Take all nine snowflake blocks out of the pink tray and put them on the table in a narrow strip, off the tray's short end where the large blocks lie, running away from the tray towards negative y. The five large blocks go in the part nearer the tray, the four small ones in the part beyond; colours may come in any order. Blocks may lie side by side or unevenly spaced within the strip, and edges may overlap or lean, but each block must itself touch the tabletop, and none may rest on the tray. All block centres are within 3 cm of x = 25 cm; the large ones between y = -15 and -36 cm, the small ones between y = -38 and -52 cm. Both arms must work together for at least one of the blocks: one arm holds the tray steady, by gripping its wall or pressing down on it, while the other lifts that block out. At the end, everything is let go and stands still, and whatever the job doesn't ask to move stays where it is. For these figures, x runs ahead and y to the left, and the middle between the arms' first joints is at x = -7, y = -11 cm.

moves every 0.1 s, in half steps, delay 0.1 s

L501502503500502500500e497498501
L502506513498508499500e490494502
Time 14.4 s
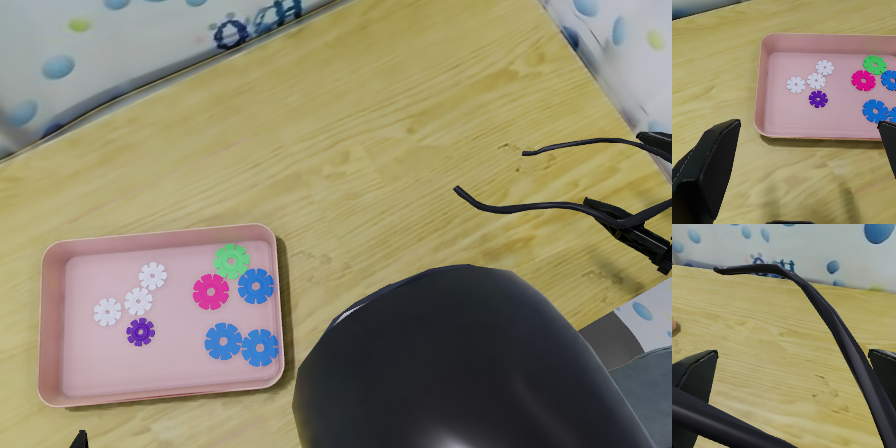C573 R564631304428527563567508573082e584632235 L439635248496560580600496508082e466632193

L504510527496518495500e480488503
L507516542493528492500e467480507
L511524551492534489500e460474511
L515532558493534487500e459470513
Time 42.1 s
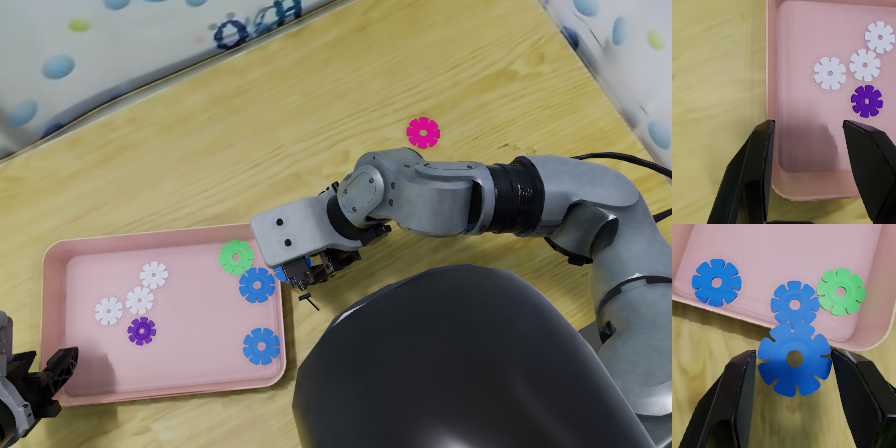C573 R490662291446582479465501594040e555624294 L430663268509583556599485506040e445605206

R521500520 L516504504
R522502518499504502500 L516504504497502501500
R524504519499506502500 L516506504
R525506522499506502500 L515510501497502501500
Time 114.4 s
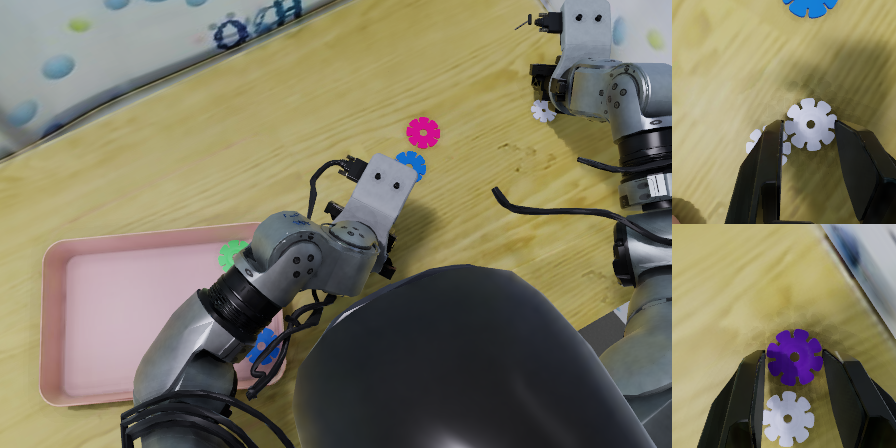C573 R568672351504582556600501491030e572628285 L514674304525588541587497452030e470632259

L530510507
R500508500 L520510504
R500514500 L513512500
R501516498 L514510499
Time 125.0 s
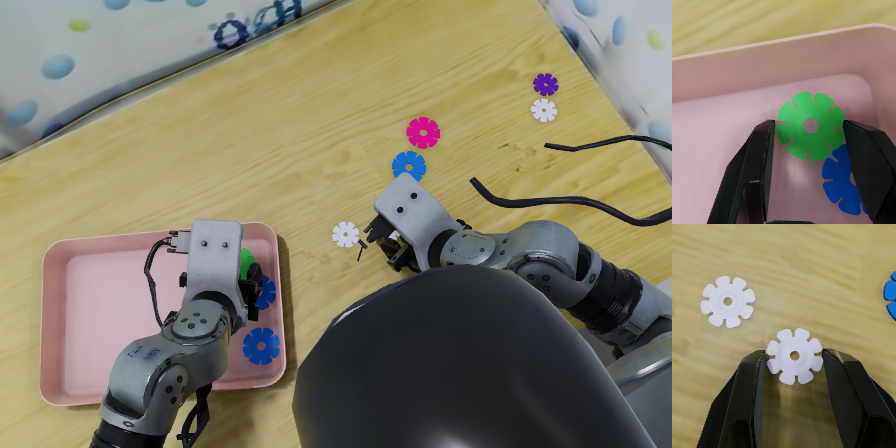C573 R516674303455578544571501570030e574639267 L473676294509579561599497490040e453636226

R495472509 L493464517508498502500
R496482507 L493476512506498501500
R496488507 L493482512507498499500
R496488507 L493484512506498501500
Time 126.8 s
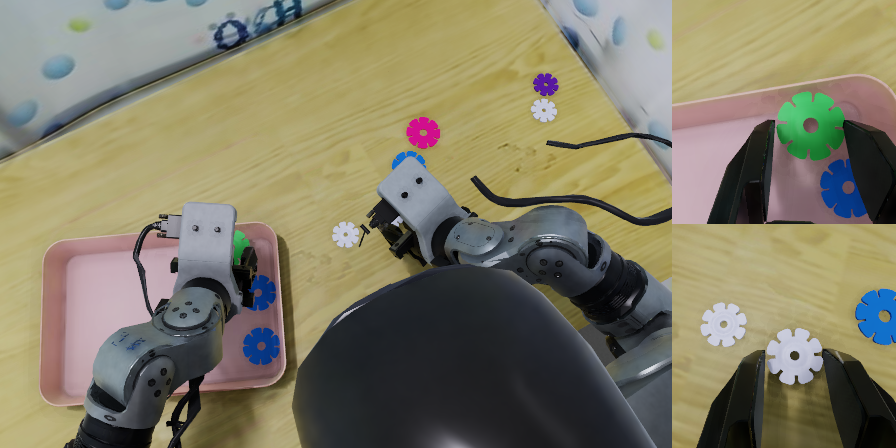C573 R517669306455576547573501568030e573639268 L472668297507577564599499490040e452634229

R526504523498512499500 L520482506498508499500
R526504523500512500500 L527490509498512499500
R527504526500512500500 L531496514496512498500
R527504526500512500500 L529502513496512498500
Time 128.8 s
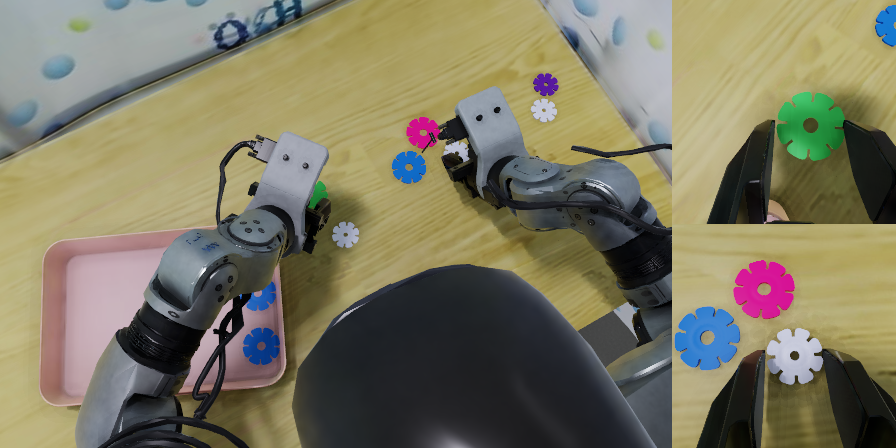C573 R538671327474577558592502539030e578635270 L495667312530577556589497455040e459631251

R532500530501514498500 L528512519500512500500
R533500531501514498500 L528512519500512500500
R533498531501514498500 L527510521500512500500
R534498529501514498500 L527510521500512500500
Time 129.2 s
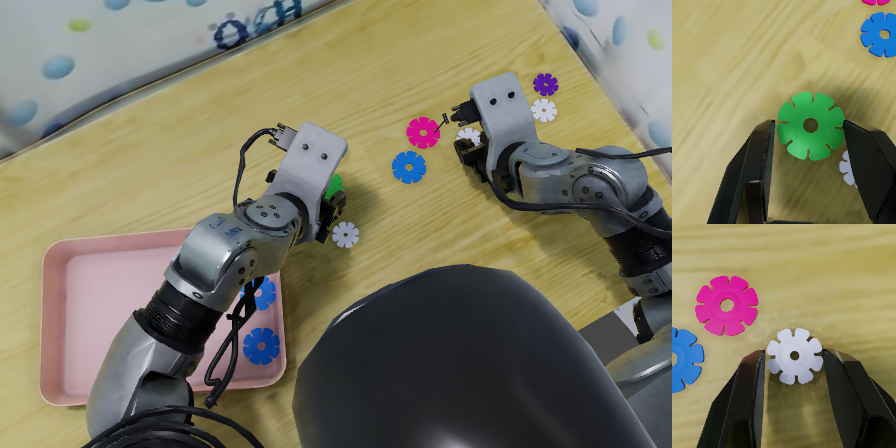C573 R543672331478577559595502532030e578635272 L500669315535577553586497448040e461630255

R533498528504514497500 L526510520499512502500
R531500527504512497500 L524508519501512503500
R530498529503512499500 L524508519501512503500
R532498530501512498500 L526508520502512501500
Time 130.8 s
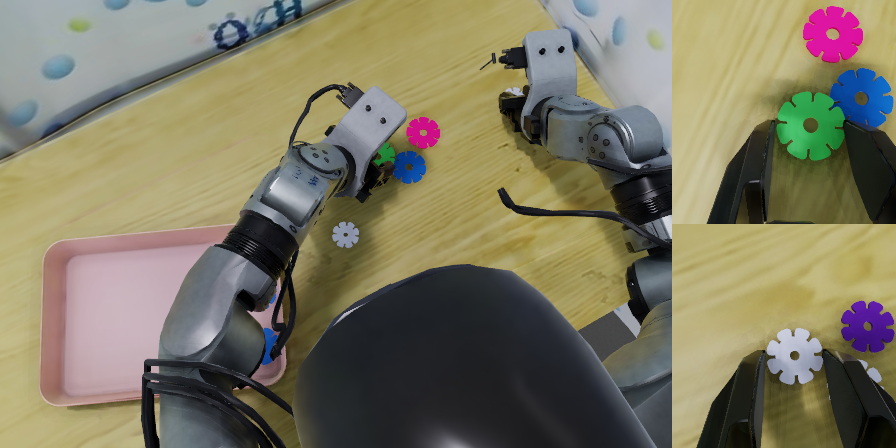C573 R558675345493578563600502508030e576632278 L514676327546577544571497430040e476625267

R504508505 L504512500
R505506503501500498514 L503510499500500500514
R504504500499500497511 L503506499500500500511
R505504498499500497506 L505502498502502501506
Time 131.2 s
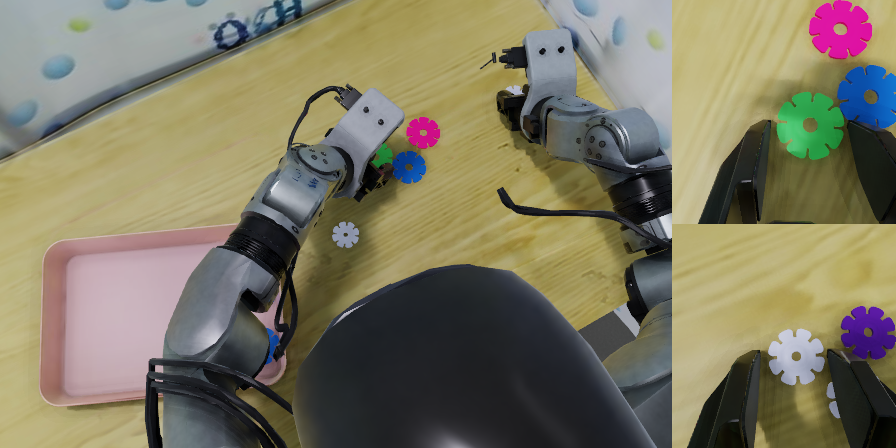C573 R557675346492576564600503508038e576632278 L514677327546577544571497430048e477625267

R508506497
R508506497 L505500498
R506504497 L504500500
R503494495 L501490498
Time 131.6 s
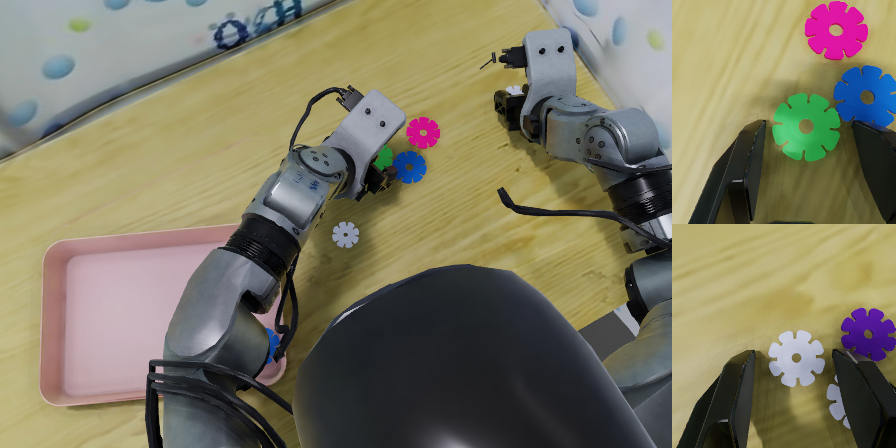C573 R558675347493576564600503508041e576632278 L515677327547577544571497429051e477625267

R497482492499498497500 L497480496
R489480487498494499500 L497476489497504501500
R478478486501490503500 L489476487499504502500
R474478489504490502500 L490480485498506499500
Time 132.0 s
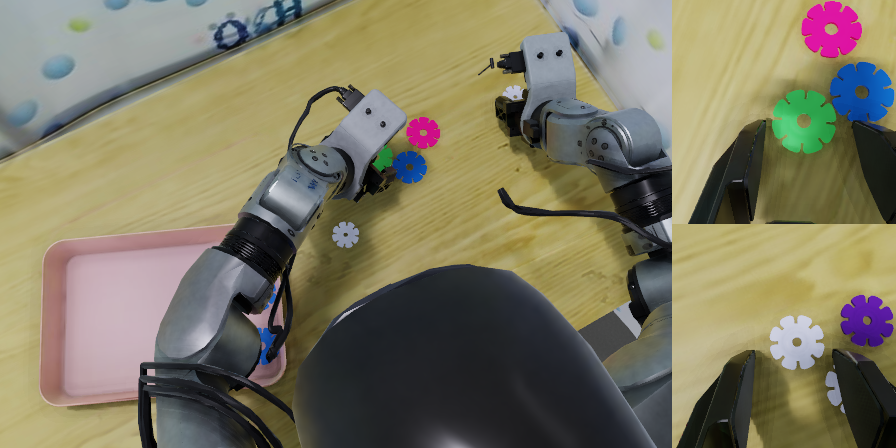C573 R557674344493578562599500511041e576632277 L514675325546578543569498428051e474625266

R473482488505490503500 L489482483500506500500
R470484489505490503500 L486488479498506499500
R467488485503490504500 L485490476498508499500
R465490484503488504500 L486492475498508499500
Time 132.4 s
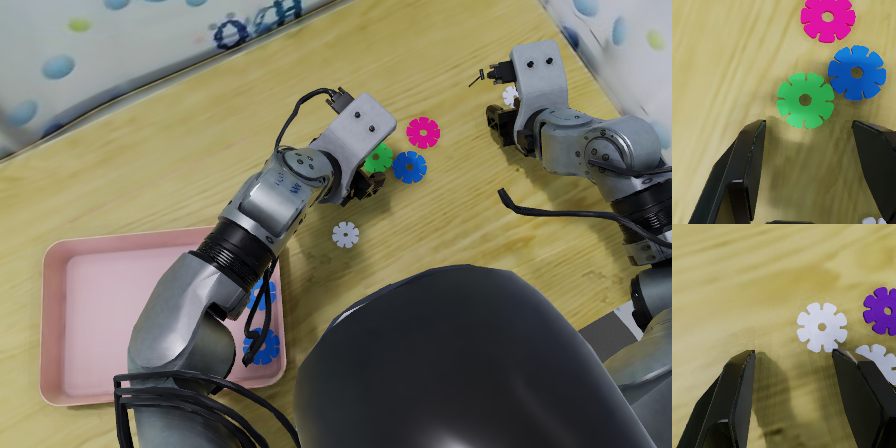C573 R553673341490578562599500517041e577633276 L510672322547578541567499426051e469624265

R466492482503488504500 L486492475498508499500
R466492482503488504500 L486494475496508498500
R465492481503488504500 L486494475496508498500
R465492481503488504500 L485494476498508499500
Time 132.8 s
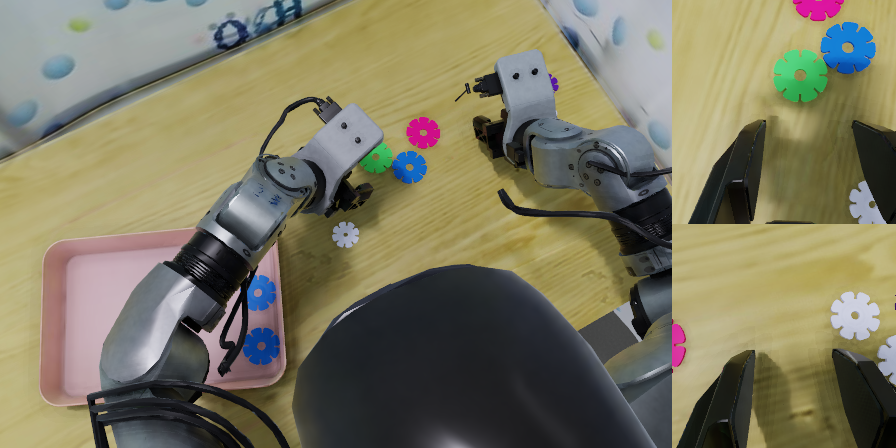C573 R548673337485578561597500523041e577634274 L507671319549578539563499423051e464623262

R465492481503486504500 L485492476498506499500
R466492482501486503500 L485492476498506499500
R466494480501488503500 L484492474498508499500
R466494480501488503500 L484492476498508499500
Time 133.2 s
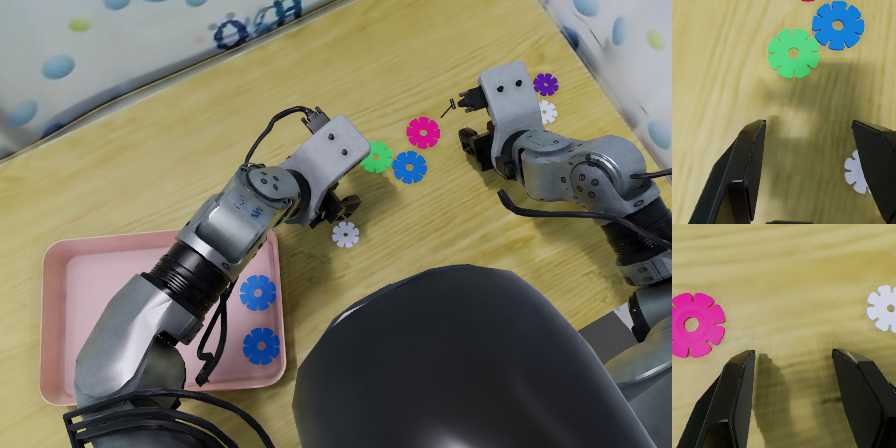C573 R544673333481578560595500530041e577635273 L504670315550579536560499420051e460622260

R466494480503488504500 L485492476498508499500
R466494480504488502500 L484492478498508499500
R466494480501488503500 L483492477498506499500
R467492481501488503500 L484492478498506499500
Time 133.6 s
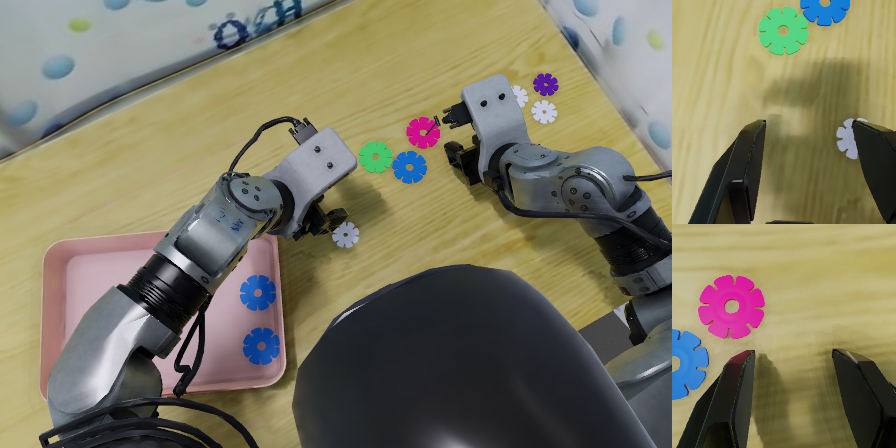C573 R539673329477577559593500536041e577636272 L500669310551580533557498418051e456621257

R468494479501486503500 L484492478500506500500
R464492479503486504500 L484492478500508500500
R465494477501488503500 L482490479500508500500
R466494480501488503500 L483490480498506499500
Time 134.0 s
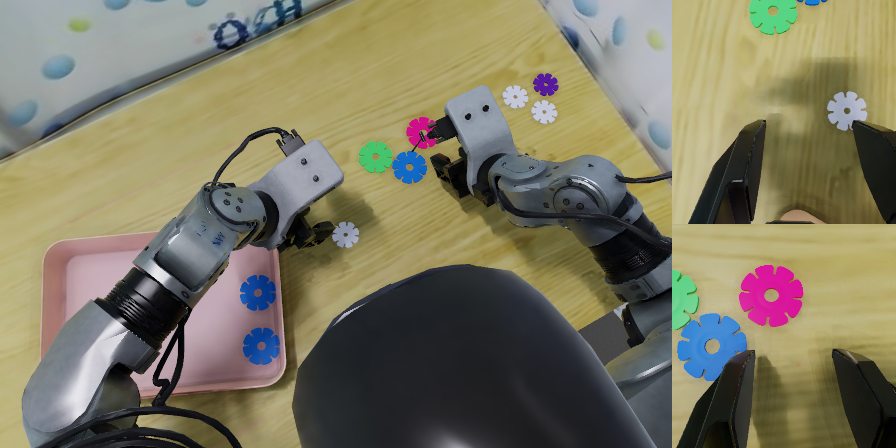C573 R534672326473577557591500542041e576636271 L497668306552580530553497415051e453619254

R466494478501488503500 L482490479500506500500
R465494477503486504500 L482492479500506500500
R462494478503486504500 L482492479500508500500
R466494478501488503500 L482492479500508500500
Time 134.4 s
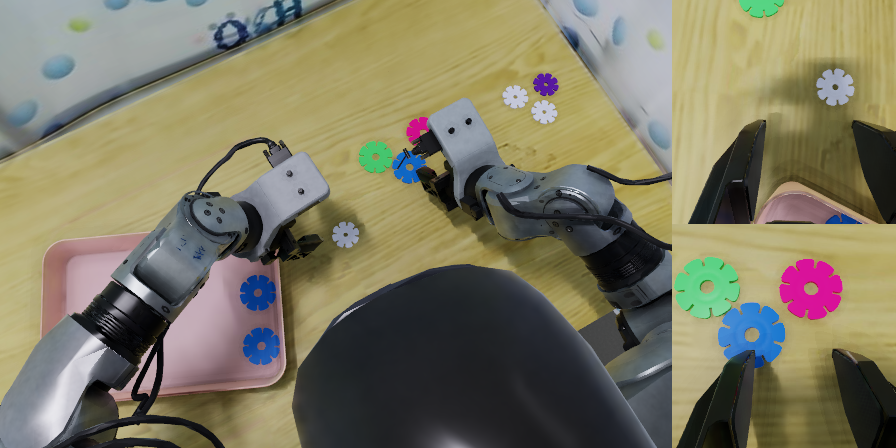C573 R530672322469577555587501549041e575637271 L494667302553580527550497413051e450617251

R466494478501488503500 L481492481500506500500
R466494480501488503500 L481492481500506500500
R464494479503486504500 L482494479500506500500
R464494479503486504500 L480494478500506500500
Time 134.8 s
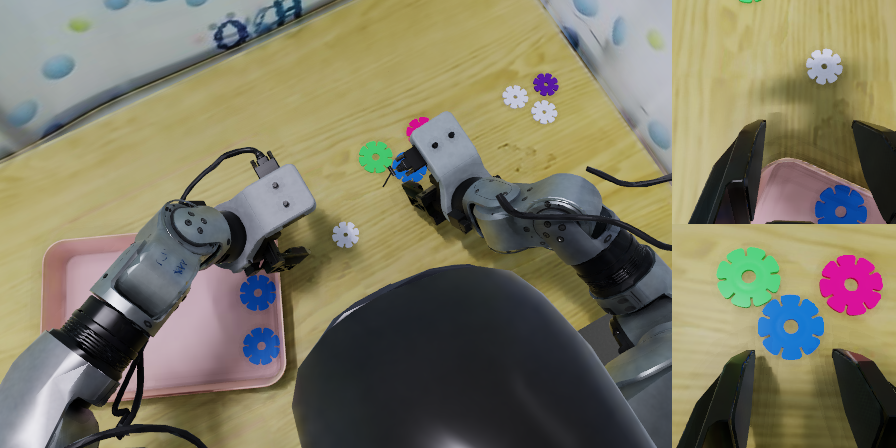C573 R525673318465578553584501554041e574638270 L491666299554581525546497411051e447615247

R465492477503488504500 L480494478500506500500
R465492477501488503500 L479492480500508500500
R466492478501488503500 L479492480500508500500
R466494478501486503500 L479494480502506501500
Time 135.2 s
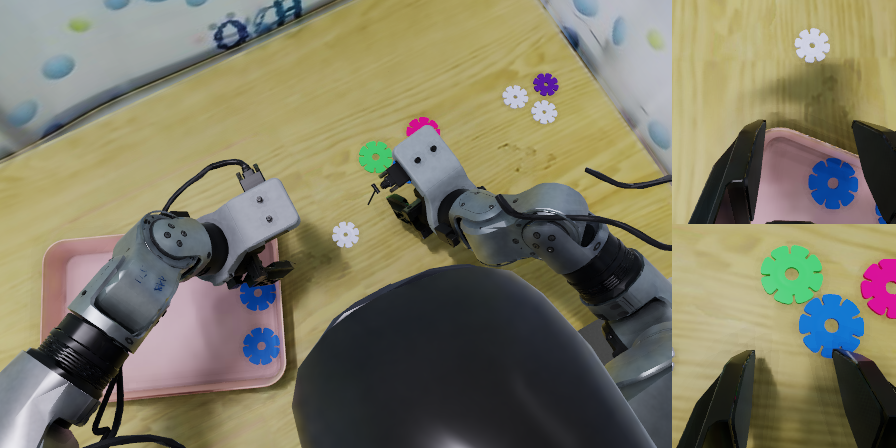C573 R521672315462577551581500559041e572639270 L487665295555581522542496409051e445614244

R465494477501486503500 L480498478502506501500
R465494477501486503500 L482502479500506500500
R465494477501488503500 L481502481499506502500
R466494478501488503500 L480504483499506502500
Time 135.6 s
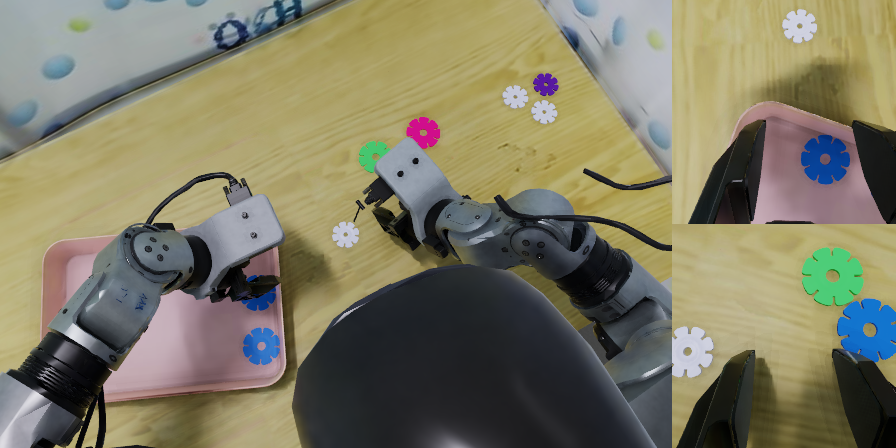C573 R516672311459578548576501565041e570640271 L484665291555581520538497408051e444612240

R474494484501490503500 L484502487
R478494486501492503500 L489508490
R476494485503492504500 L488512493
R474492484503492504500 L488516493500500500500
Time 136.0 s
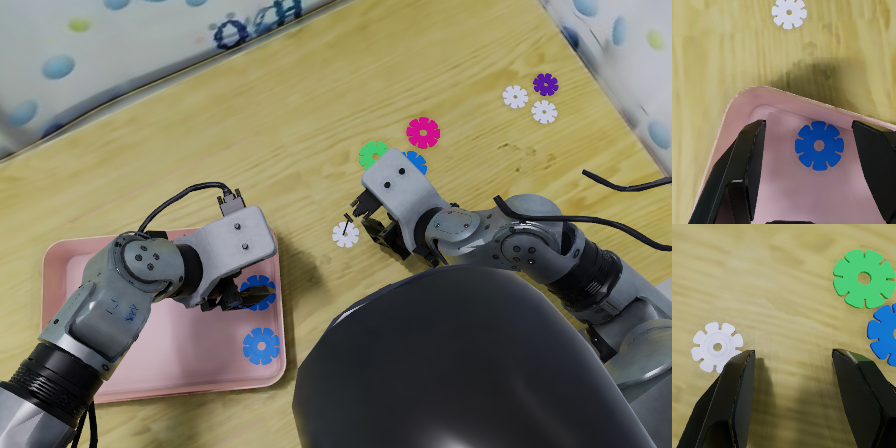C573 R513672308456578545573501568041e569640271 L483666289555581518535496407051e443612239

R474492484503492504500 L484514496
R475492487501492503500 L487514495
R478494486501492503500 L488512496501500503500
R480494487501492503500 L488512496
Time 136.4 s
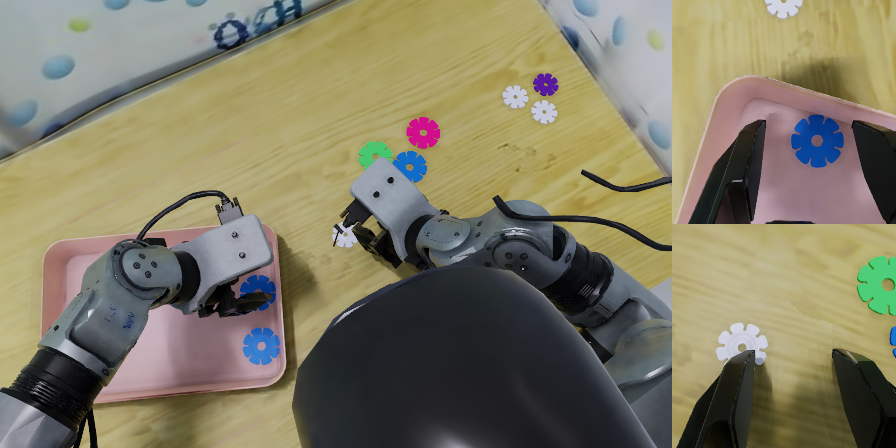C573 R510672306455577545571501571041e568641271 L482668288556581517534496406051e443613238

R485494490500494504500 L488508498
R484494492501494503500 L489508499
R484496492501494503500 L489510499
R484496492501496503500 L490512497
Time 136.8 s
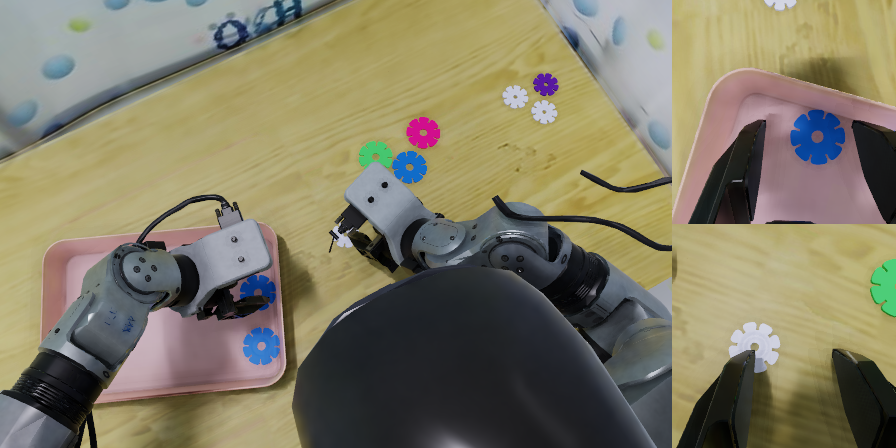C573 R509672305454577543569501572041e567641271 L481670287555582517534497406051e443613238

R484498492501496503500 L492510498
R483498493 L493508501
R485498494501496503500 L493508501
R485496494500496504500e502496505 L496508500
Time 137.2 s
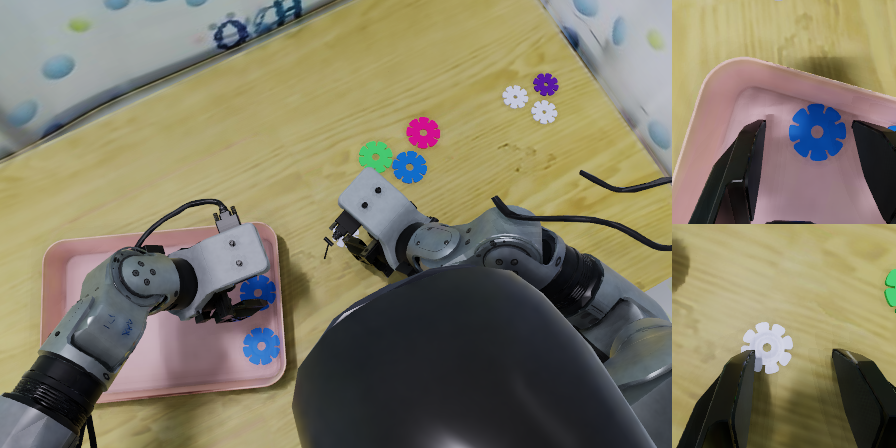C573 R508673304453578542568500574041e566641271 L480671287555582517534497406051e443614237

R486496493500496504500 L496508500
R484496492500496504500 L496508500
R483496489500496504500 L494510499
R482496491500496504500 L494510499500500500500
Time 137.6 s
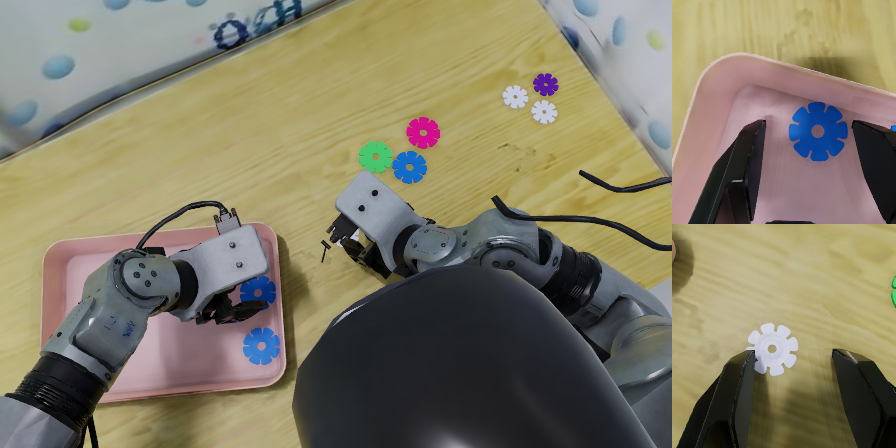C573 R507673303453578542566500575041e566641272 L480673287555582517534497406051e443615237

R483496493500496504500 L496510500
R483496493500496504500 L496508500
R487496495 L494508499
R488496496 L494504499
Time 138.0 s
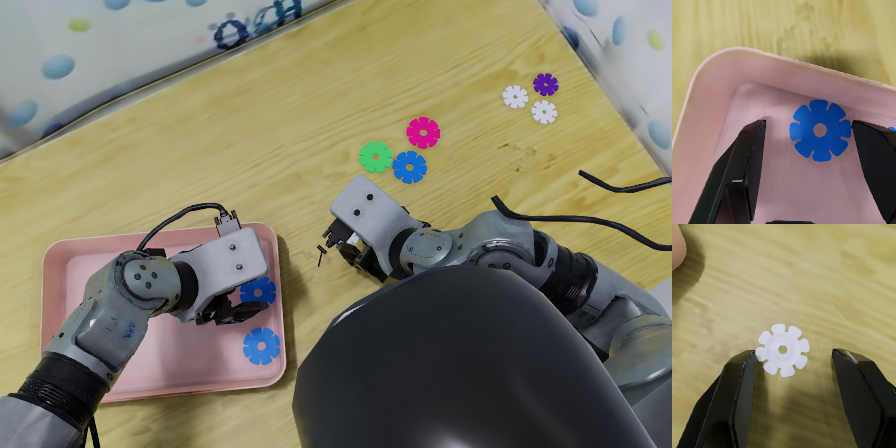C573 R506674302452578541566500575041e566641272 L480674287555582517533497406051e443615237

R488494496 L496502500
R490494497
R490494497
R490494497
R492494498
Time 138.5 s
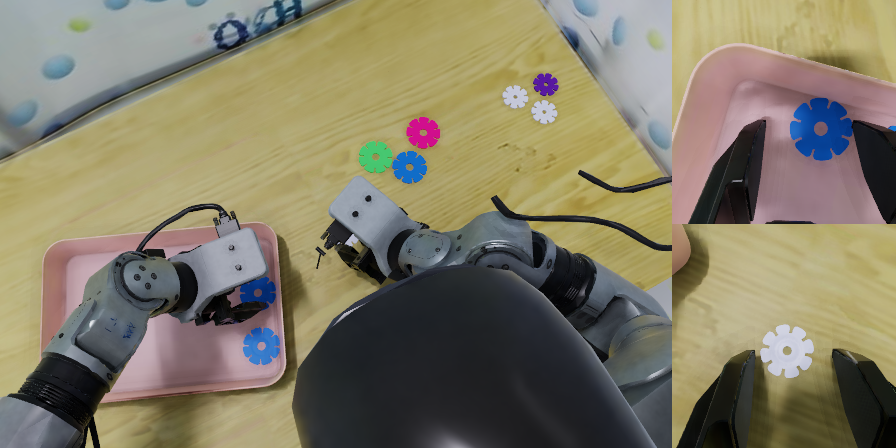C573 R505674302452577541565501576041e566641272 L480674287555582517533497406051e444615237

R494496499
R496496498
hold
hold
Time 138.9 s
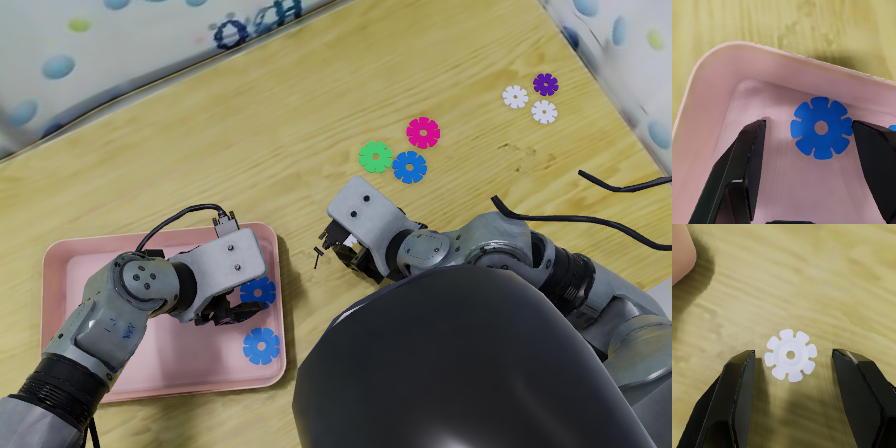C573 R504673302451577541565501576041e566641272 L480674287555582517534497406051e444616237

hold
hold
R503506499 L498506490
R504512497 L499512484
R505514496 L502512483
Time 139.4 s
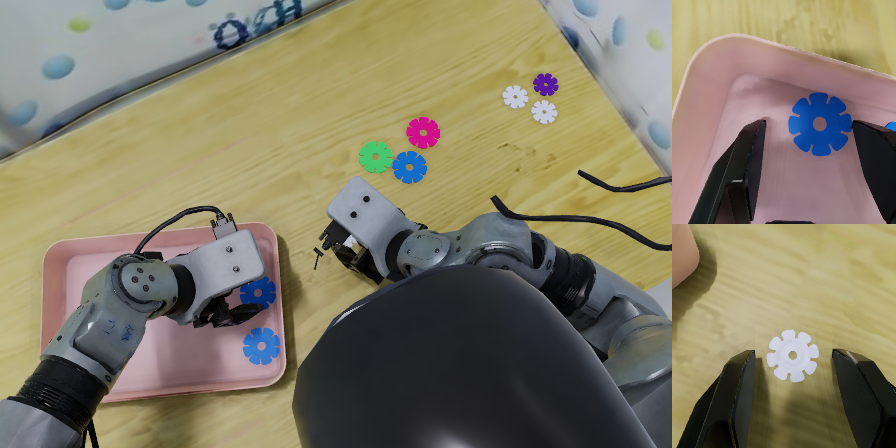C573 R504673301450576541565502576041e566641271 L479675285555582517535496406051e443616236

R505518498 L506512489
R504520500 L505516496
R504518500 L504514497
R504512500501500498495 L503508499500502500495
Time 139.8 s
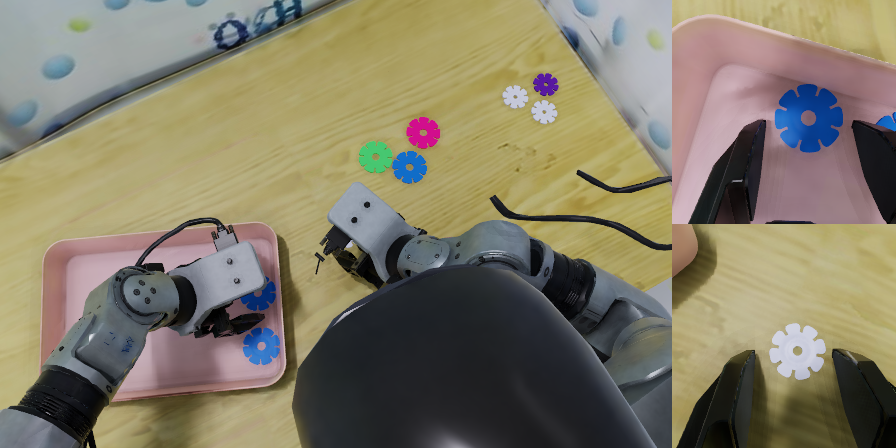C573 R504675301449576541565502576041e567641271 L479677284555582518534497406051e443616235

R505510498499500497495 L504506497498500499495
R506508497497500496495 L502506496498500499495
R506508497497500496495 L503506495497500501495
R506508497497500496495 L505506496497502501495
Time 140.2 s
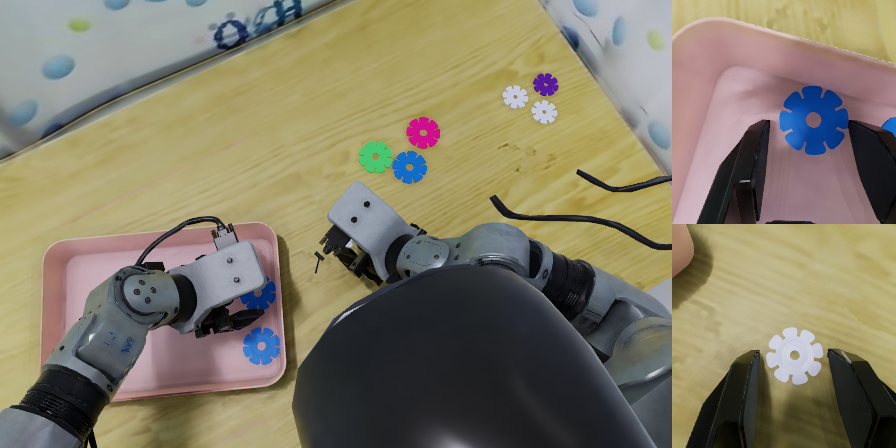C573 R504675302450575543565501576034e567641271 L479677285555581518534498406044e443617235

R505508496497498496495 L503506495497500501495
R505508496496498498495 L503506495498500499495
R505508496496498498495 L502506496498500499495
R505508496496500498495 L500506496497500501495
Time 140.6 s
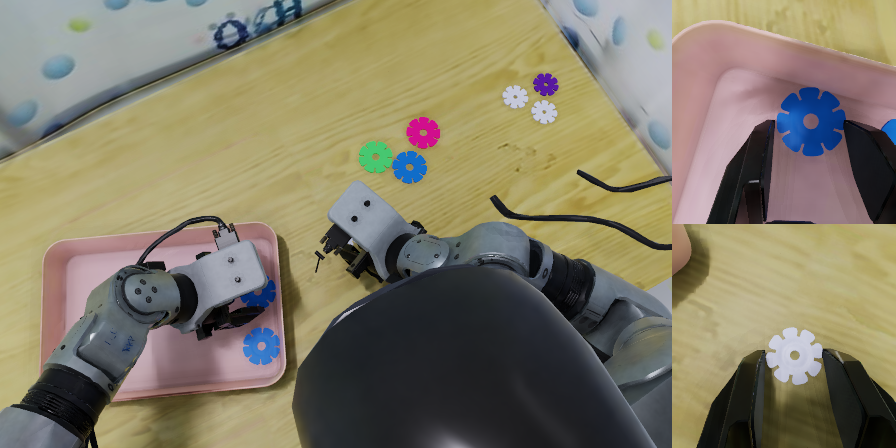C573 R504675302450575542565501576029e567641271 L479677285555581518534498406040e444617236

R503508495497500496495 L501506494497500501495
R503508495499500497508 L503504495497500501508
R502494496 L502492496
R501482498 L503480495
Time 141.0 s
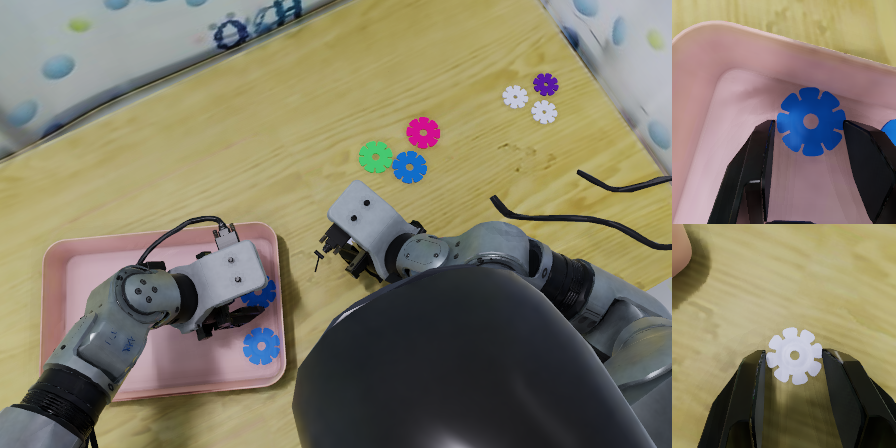C573 R504675302450575542565501576029e566641271 L479677285555582518534498406040e443616236

R501472498 L504470497
R497462505 L504462505
R493458510 L508458511
R494470508 L504470509
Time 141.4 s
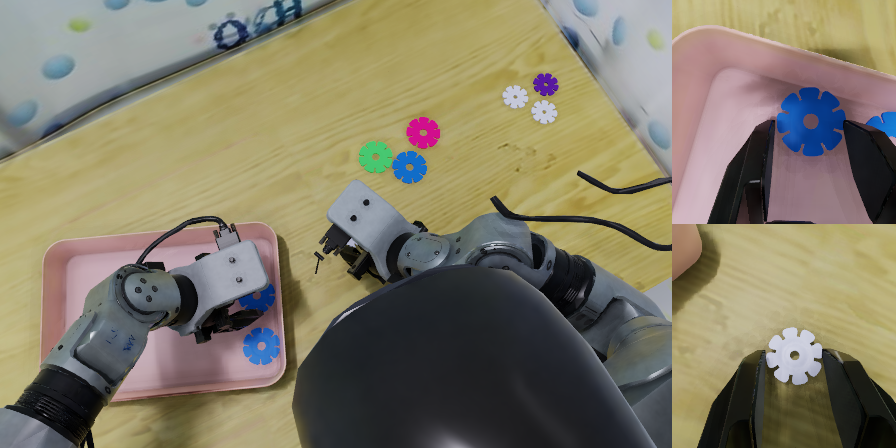C573 R505673301451578540564501577029e565641271 L480674283554583516534496406040e443615235

R496482507 L503480508
R495486509 L500486509
R495488509 L500486509
R495488509 L500486509
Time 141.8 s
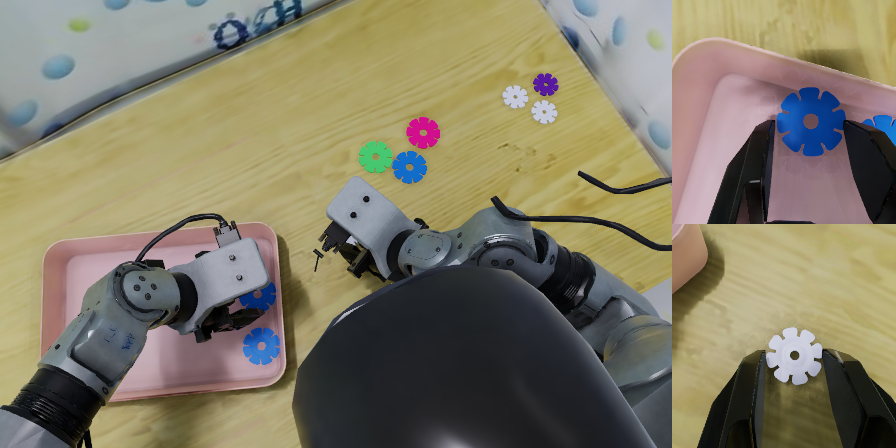C573 R505671301451578540564501577029e564641272 L480673283554583516534496406040e443614235

R494488508 L500488509
R496490507 L501490507
R498494504 L502494505
R497496501 L501496503
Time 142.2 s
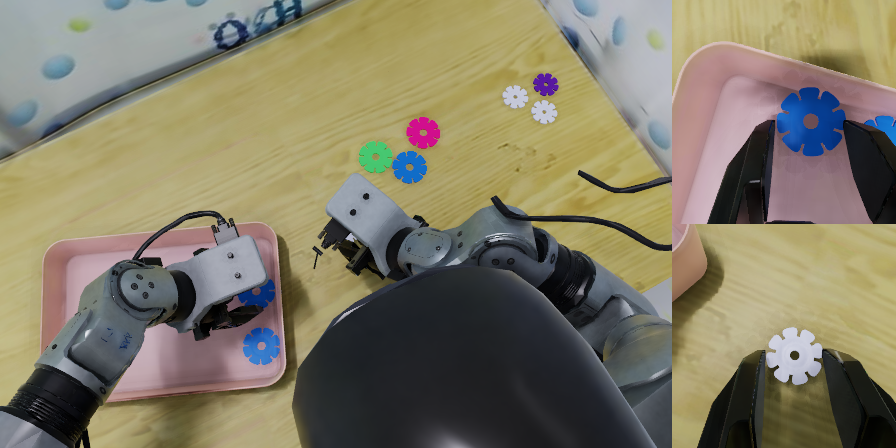C573 R504670301450577541564501576029e564641272 L480671284554582517534497406040e443613235

hold
hold
hold
hold
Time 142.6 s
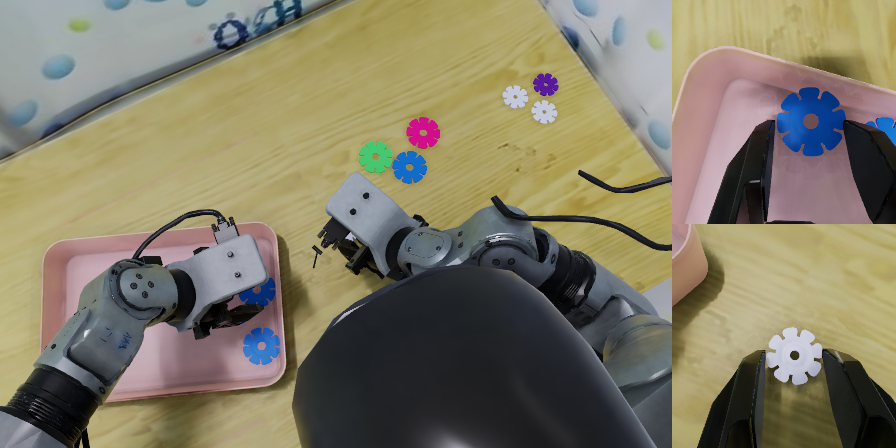C573 R504670302450576541565501576029e564641272 L480671284554582517534497406040e442613235

R510500507500504500500 L501490503
R519502515498508499500 L503482504
R528502519498512499500 L503476504
R529502518499512502500 L504478502
R531502519500512500500 L510482507
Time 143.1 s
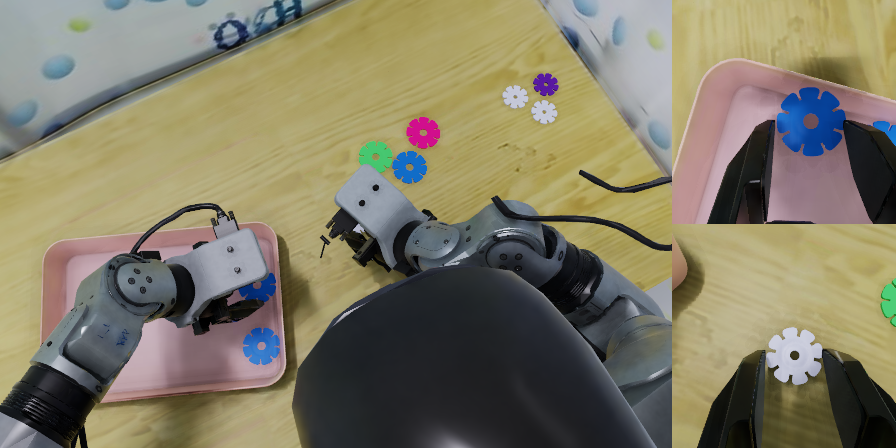C573 R508670304453577544569501572029e566641272 L480667285554582518534498406040e442612236

R528500519500512500500 L515488510498498499500
R527500521500512500500 L518492514
R530502520500514500500e522490500 L519492515498496499500
R528502519500512500500 L517492516
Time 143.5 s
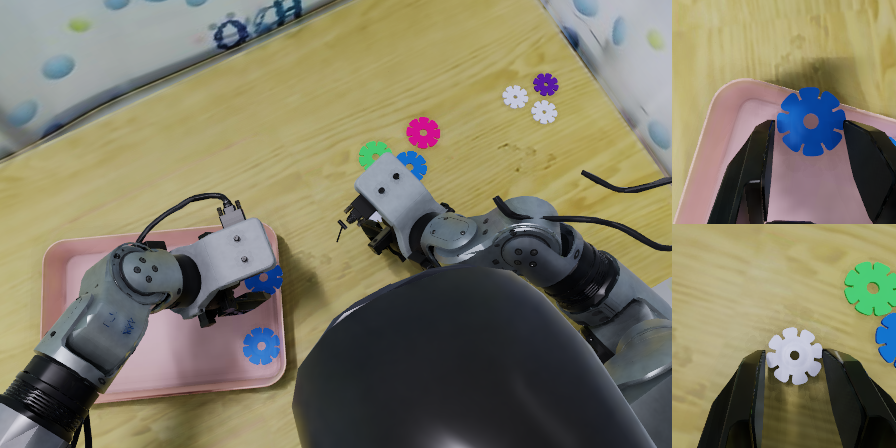C573 R512670307456577547573501568029e569640271 L483665287555582518534497406040e443611237

R527504517499512502500 L517496516
R528506515497512501500 L518500516500496500500
R532504521500514500500 L519500519
R532502521500514500500 L516500522
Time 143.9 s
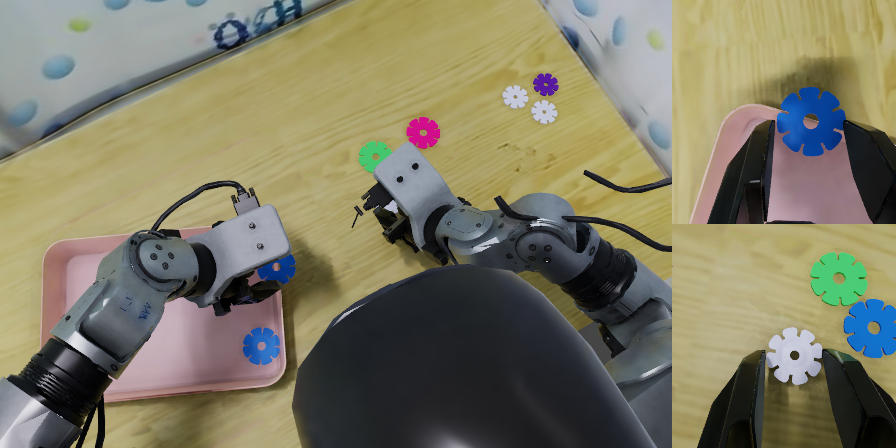C573 R517670310459576550578501563029e572639271 L486665290555582518536497407040e444612240

R532504521498514499500 L516500522499494502500
R534502522498514499500 L516502522499494502500
R534504522498514499500 L517502520
R533504519501512498500 L515502519499496502500
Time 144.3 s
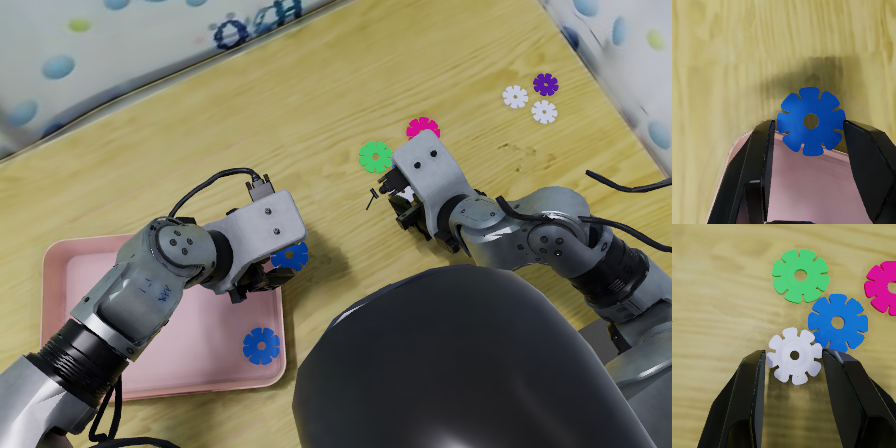C573 R521670314463577552582501557029e574638270 L490664293554582519538497407040e445613244

R533504519501512498500 L515504519
R534502522501514498500 L514506521500494500500
R535502523501516498500 L516508522
R535502523500516500500 L516508522
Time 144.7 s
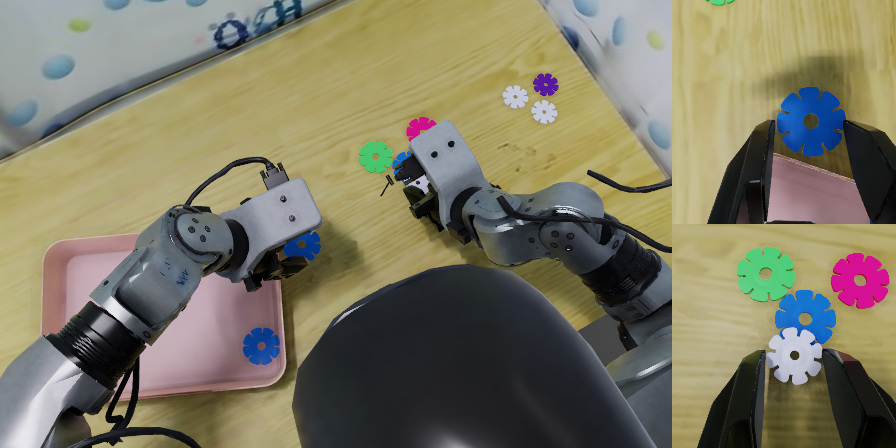C573 R526670316466576555586502551029e576637269 L493665296554582520539497408040e447615248

R537504524501514498500 L517508520499496502500
R537504524501514498500 L514508521
R538504522501514498500 L515510519499494502500
R536502521499514497500 L515510519
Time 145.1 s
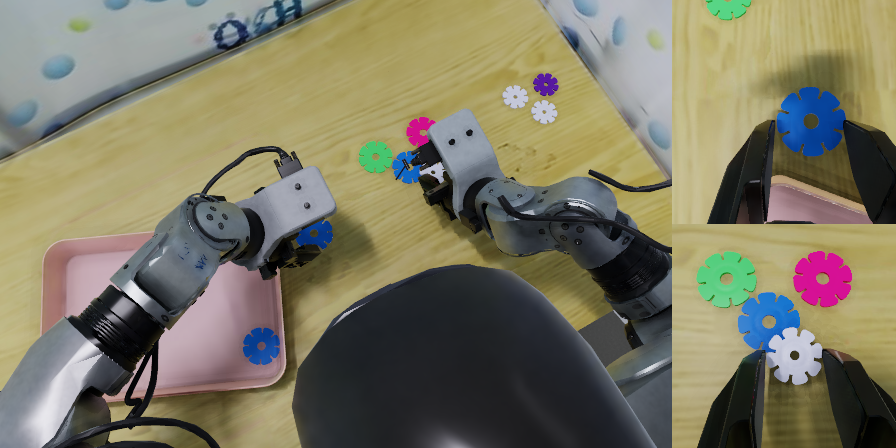C573 R531671320470577557590502544029e577637269 L496667300553582521541497409040e450617252

R537502524501514498500 L515508519
R537502524501514498500 L515508519499496502500
R538502522501514498500 L515510519
R538502522501514498500 L515512519501496503500
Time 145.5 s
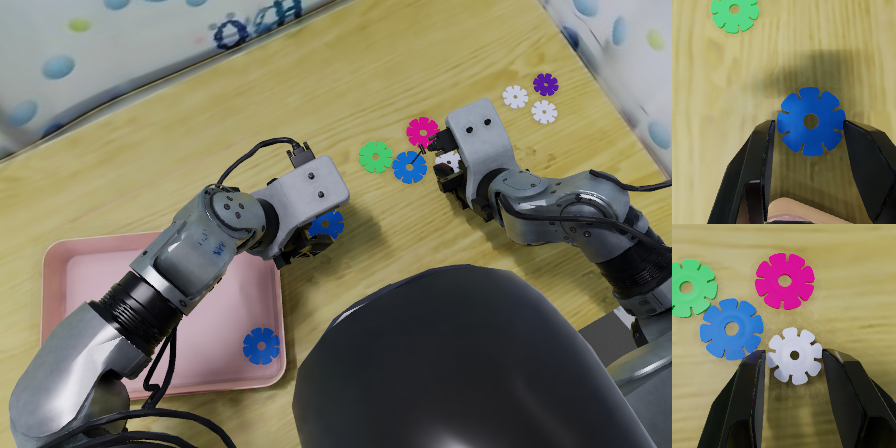C573 R535671323474577559592502538029e578636269 L499668302553582522543497410040e453618254

R538502522499514497500 L514510521
R539502525499516497500 L516510522501496503500
R539502525501516498500 L516510522
R536502521501514498500 L515510519
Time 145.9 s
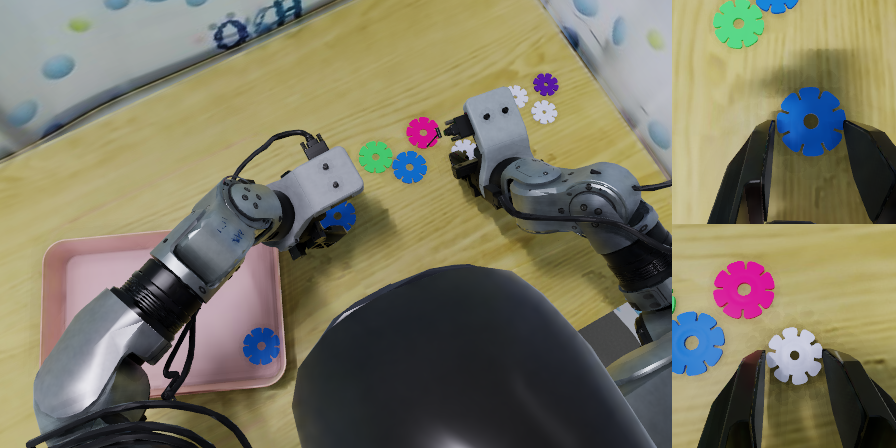C573 R541671327480577560595502530029e579635269 L503670306553581523545496411040e456620257

R538500522501514498500 L513510518501496503500
R538500522501514498500 L514510521
R540500523501514498500 L516508522
R539498525501514498500 L513508523501496503500
